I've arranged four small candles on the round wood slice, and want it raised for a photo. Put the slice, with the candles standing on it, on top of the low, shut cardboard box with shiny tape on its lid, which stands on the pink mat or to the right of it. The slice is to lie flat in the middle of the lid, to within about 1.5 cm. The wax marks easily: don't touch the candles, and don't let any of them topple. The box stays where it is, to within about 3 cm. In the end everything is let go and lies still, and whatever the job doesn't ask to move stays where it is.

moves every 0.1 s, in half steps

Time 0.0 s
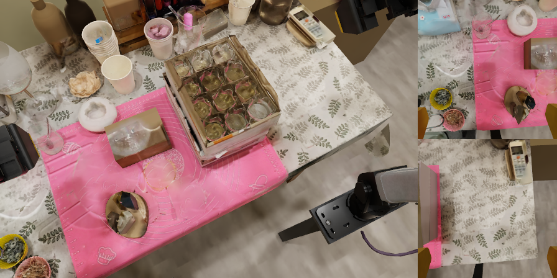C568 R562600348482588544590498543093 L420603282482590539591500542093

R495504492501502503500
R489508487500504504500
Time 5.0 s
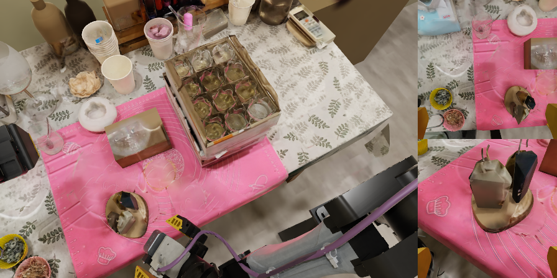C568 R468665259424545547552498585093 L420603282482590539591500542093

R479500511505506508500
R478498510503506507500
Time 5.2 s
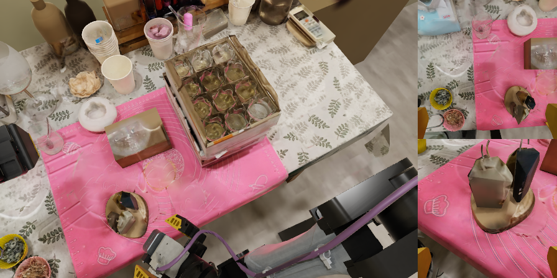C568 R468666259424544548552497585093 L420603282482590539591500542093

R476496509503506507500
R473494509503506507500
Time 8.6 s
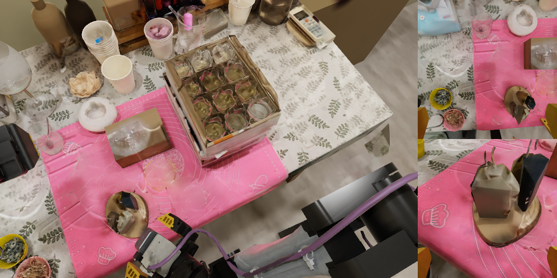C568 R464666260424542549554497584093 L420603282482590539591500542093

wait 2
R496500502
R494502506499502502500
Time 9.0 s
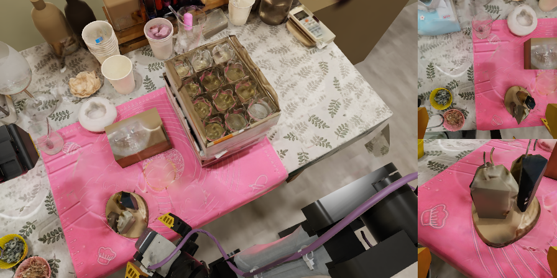C568 R464666260424542550554497584093 L420603282482590539591500542093

R487508511499504502500
R482512517499506502500
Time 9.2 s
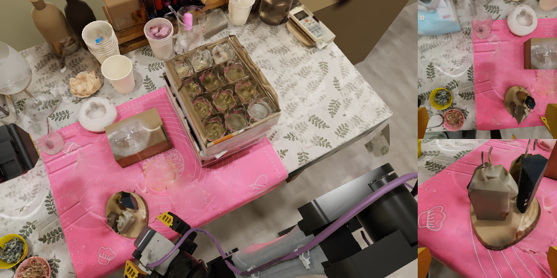C568 R463667262425542551555497584093 L420603282482590539591500542093

R479514520499508502500
R480514521499508502500
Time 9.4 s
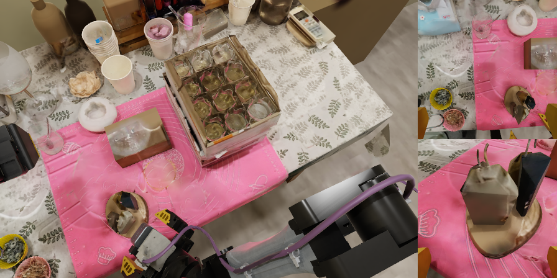C568 R461668263426542552556497583093 L420603282482590539591500542093

R482510517499506502500
R483508516499506502500
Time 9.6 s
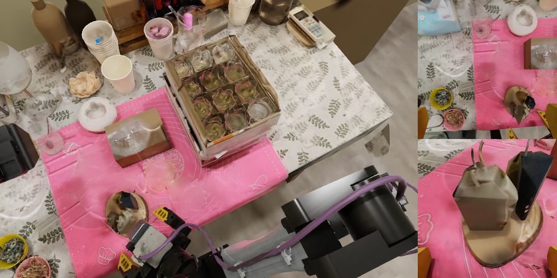C568 R460669265427542554558497582093 L420603282482590539591500542093

R487506513
R488506512499504502500
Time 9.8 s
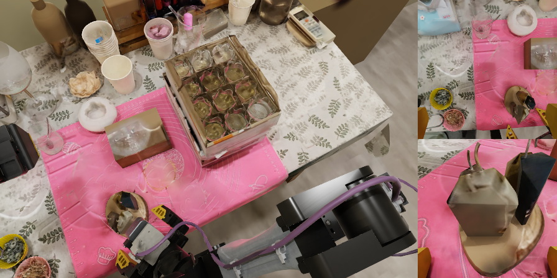C568 R458670266427542555559497581093 L420603282482590539591500542093

R491506511
R489506510499504502500
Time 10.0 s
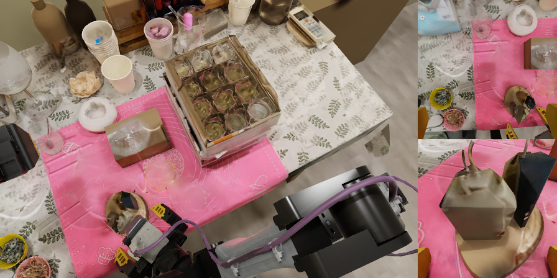C568 R458670267428542555560497580093 L420603282482590539591500542093

R490504508
R490504508499504502500
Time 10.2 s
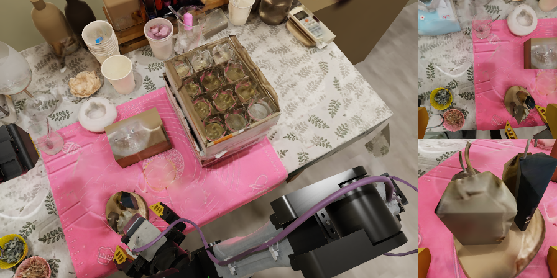C568 R457671268428541556561497580093 L420603282482590539591500542093

R492504509
R493504512
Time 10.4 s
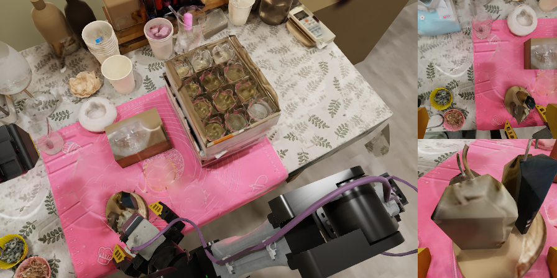C568 R456671269429541557561497579093 L420603282482590539591500542093

R495504511498504499500
R495504509
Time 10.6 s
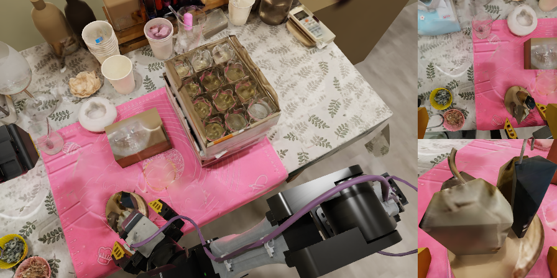C568 R455671270429541557562498578093 L420603282482590539591500542093

R496504502
R502508501
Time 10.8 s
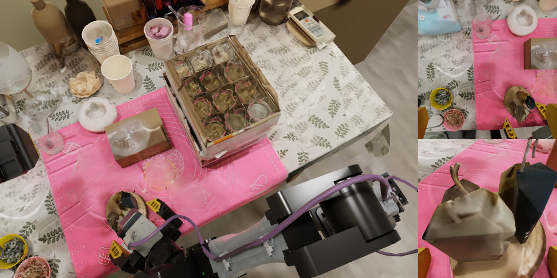C568 R455670270429541557562499578093 L420603282482590539591500542093

R504510500
R504510500
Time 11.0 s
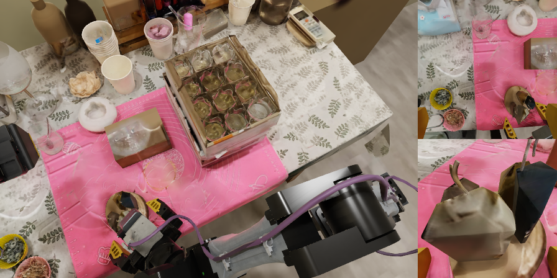C568 R455670270429541557562498578093 L420603282482590539591500542093

R504508500
R503508499
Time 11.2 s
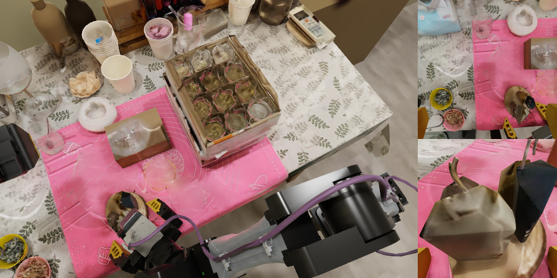C568 R455671270429541558562498578093 L420603282482590539591500542093

R502506501
R503506499
R503504499
R503504499
R503504499
R502504501
R502504501
R503504499
R503504499
R503504499
R503504499
R501504503
R499504506500502500500
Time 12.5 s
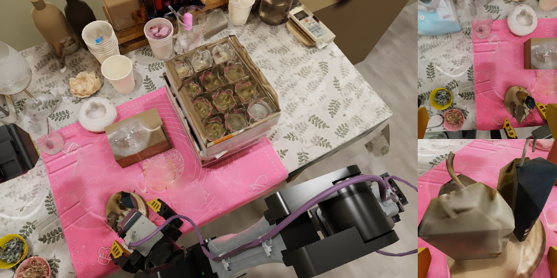C568 R455671270430541558563498578093 L420603282482590539591500542093

R495504509
R494504510
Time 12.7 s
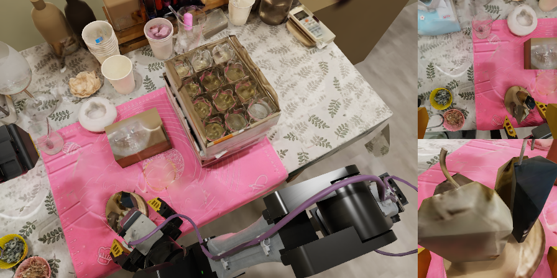C568 R455672271430541558563497578093 L420603282482590539591500542093

R493500512500502500500
R491498511
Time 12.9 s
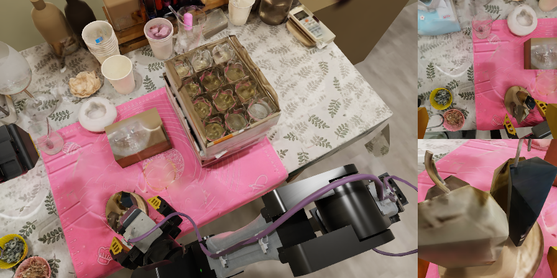C568 R454672272431541559564498577093 L420603282482590539591500542093

R489500510500502500500
R490502508
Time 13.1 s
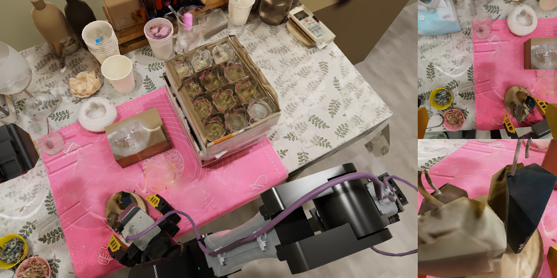C568 R454671273431541559565498576093 L420603282482590539591500542093

R493502507500502500500
R495502509
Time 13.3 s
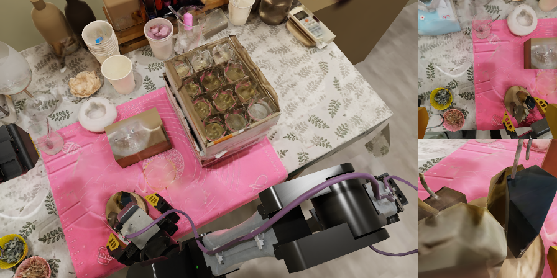C568 R453672274431541560565498576093 L420603282482590539591500542093

R497502505
R496502502
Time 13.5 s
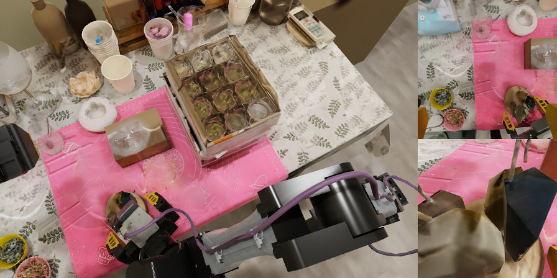C568 R453672274431541560565498576093 L420603282482590539591500542093

hold
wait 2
R500500500501500498495
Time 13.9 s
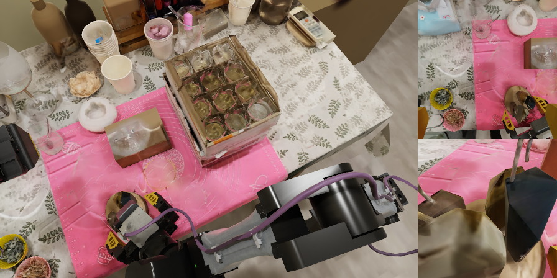C568 R453672274431541560565498576092 L420603282482590539591500542093

R500500500501500498495
hold
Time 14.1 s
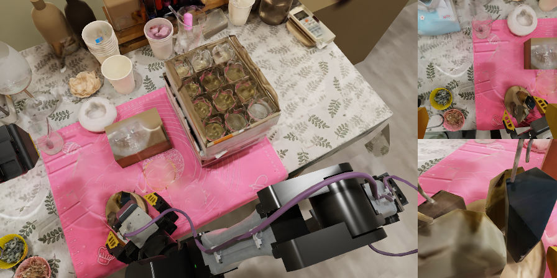C568 R453672274431541560565498576091 L420603282482590539591500542093

hold
hold
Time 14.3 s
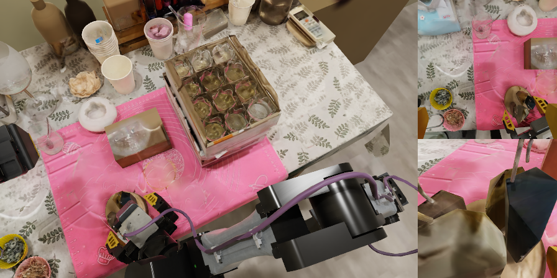C568 R453672274432541560565498576091 L420603282482590539591500542093

R500502500501500498487
R500502500501500498487
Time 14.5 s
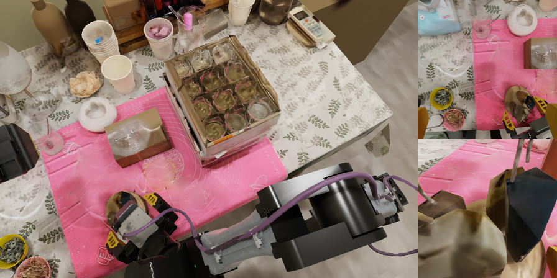C568 R453672274432541560565498576091 L420603282482590539591500542093

R500502500500500500488
hold
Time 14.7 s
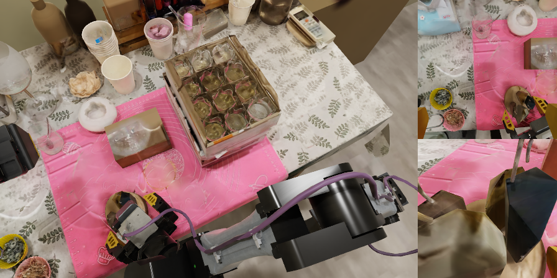C568 R452672274432541560565498576090 L420603282482590539591500542093

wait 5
R500498500
R500494500
R497482501501500503490
R497470501500502504490
R496450502500502507490
R493430503501504510490
R495404509499504509490
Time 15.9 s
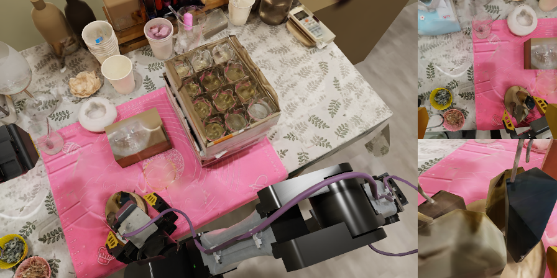C568 R453671274432542561565497576090 L420603282482590539591500542093

R499378513499506509490
R498356522498508511490
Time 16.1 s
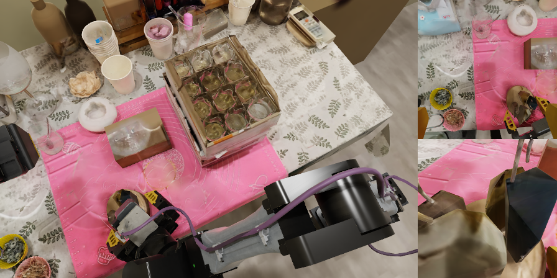C568 R454668276434543561566494575090 L420603282482590539591500542093

R493340526497510517490
R492344535497514520490
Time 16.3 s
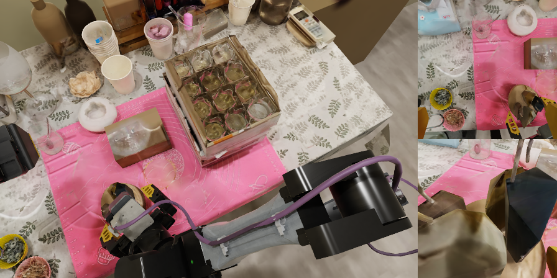C568 R453660277434543562567495574090 L420603282482590539591500542093

R499358544498516518490
R503372553500520516490
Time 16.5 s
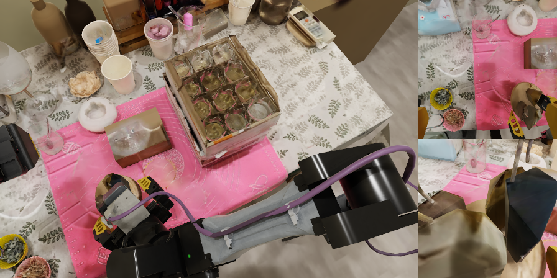C568 R452654280436542564569496572090 L420603282482590539591500542093

R505378561500522516490
R506384571501526517490
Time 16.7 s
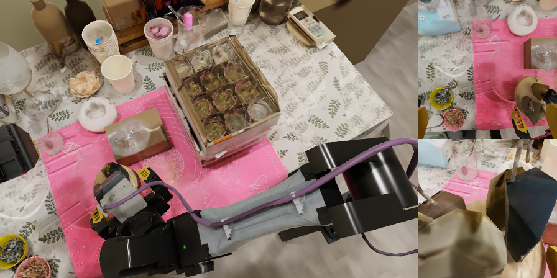C568 R452650285439542567572495569090 L420603282482590539591500542093

R504386578500528519490
R504404585501530517490
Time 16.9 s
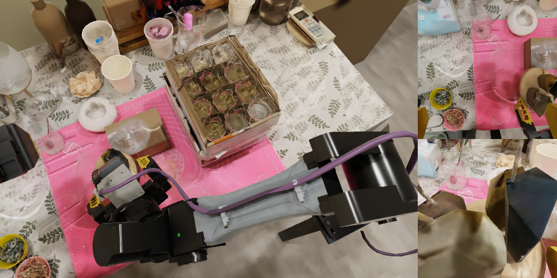C568 R451647291443542571577495564090 L420603282482590539591500542093

R505420588502532515490
R510436583503534514490
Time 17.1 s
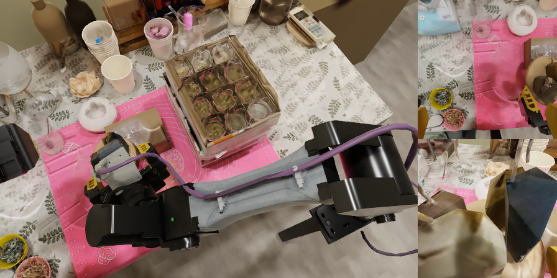C568 R451644298448541575581496558090 L420603282482590539591500542093

R512452580503534511490
R515466570504534509490
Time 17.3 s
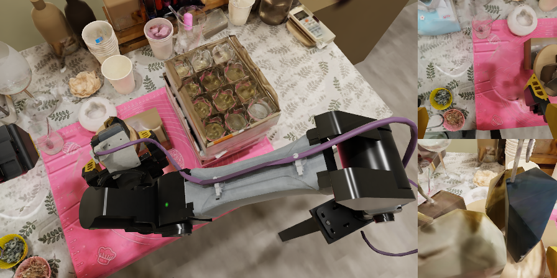C568 R451641304453540579586498552090 L420603282482590539591500542093

R519480565504532505490
R524486557504532505490
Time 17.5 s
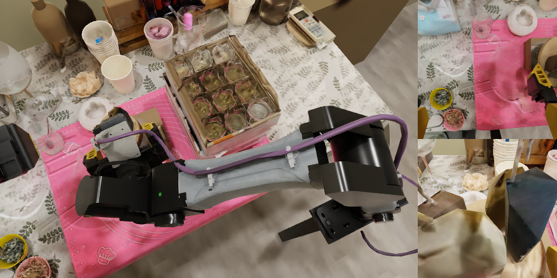C568 R452642309459541582589497546090 L420603282482590539591500542093

R524484550505532508490
R522482541505528510490
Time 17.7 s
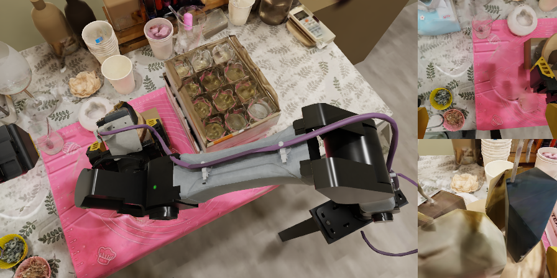C568 R454644313465541584592497540090 L420603282482590539591500542093

R520484536507526511490
R517492529509522512490
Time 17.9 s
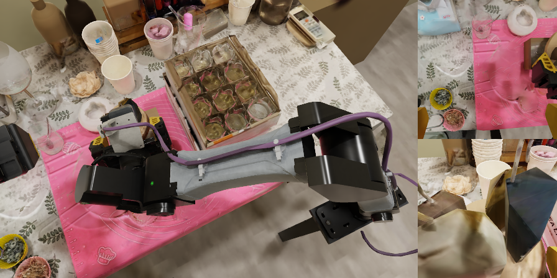C568 R455645315469541586594498535090 L420603282482590539591500542093

R511498523509520512490
R508504517509514512490
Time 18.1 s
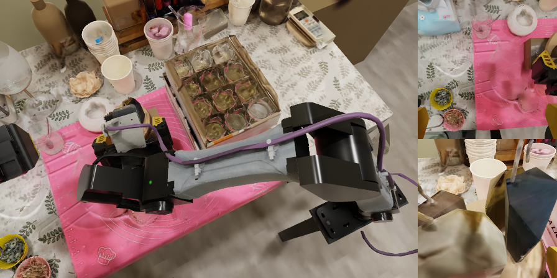C568 R455647316471540587595498532090 L420603282482590539591500542093

R506508513509512515490
R505506510508510514490
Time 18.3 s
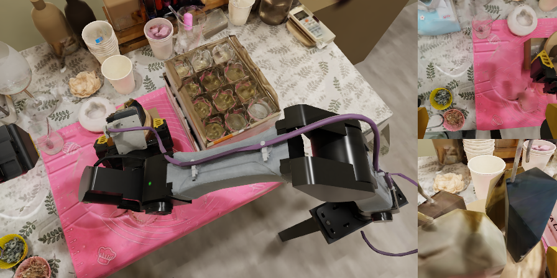C568 R455649317472539587595498531090 L420603282482590539591500542093

R506510509507508511490
R507510507506508509490
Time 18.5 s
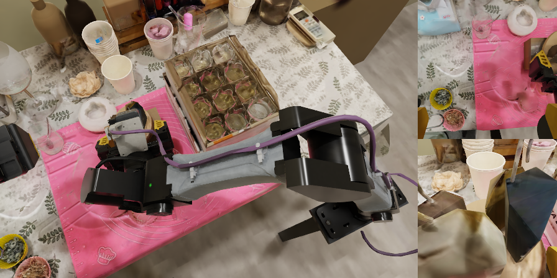C568 R455652317472539588595499531090 L420603282482590539591500542093

R507508507505508508490
R506504506505506508490
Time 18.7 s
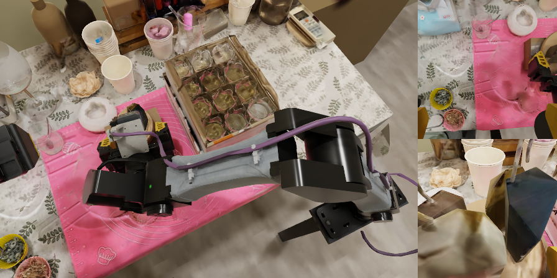C568 R456654317473540588595498531090 L420603282482590539591500542093

R506502506503506507490
R506500506504506505490
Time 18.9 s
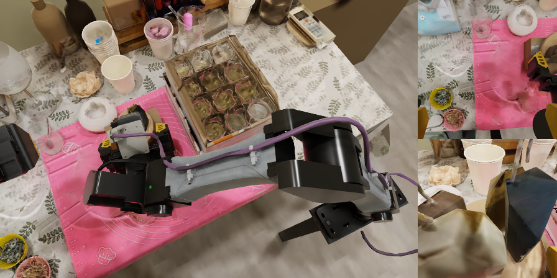C568 R456655317473540588595498530090 L420603282482590539591500542093

R506502506504506505490
R506502506504506505490
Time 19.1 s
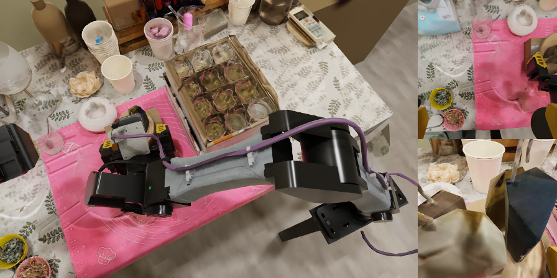C568 R456656317473540588595498530090 L420603282482590539591500542093

R504500505502504504490
R505498503502504504490
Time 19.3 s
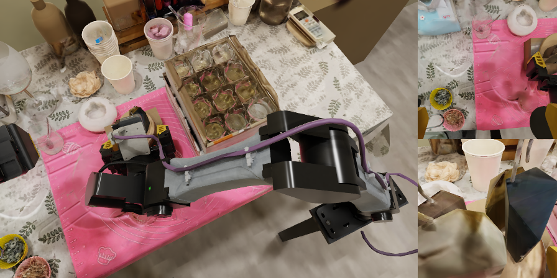C568 R456657317474540588595498530090 L420603282482590539591500542093

R505502503
R505504503
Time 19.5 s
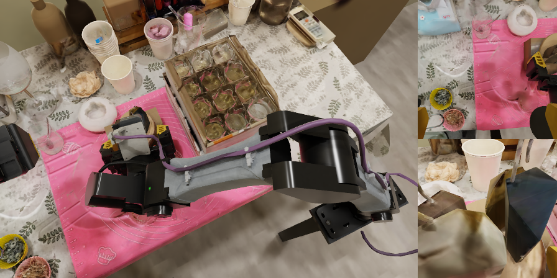C568 R456657317474540588595498530090 L420603282482590539591500542093

R505504503
R502504504
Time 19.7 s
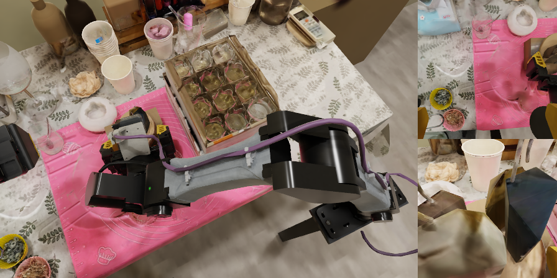C568 R456657317474540588596498530090 L420603282482590539591500542093

R499502502
hold
hold
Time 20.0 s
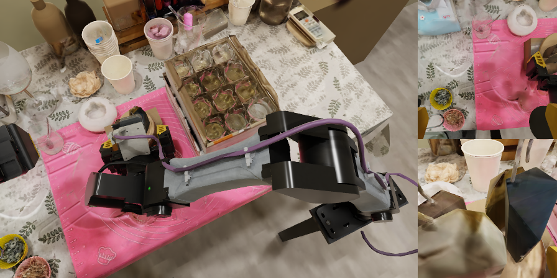C568 R456657317474540588596499529090 L420603282482590539591500542093

hold
hold
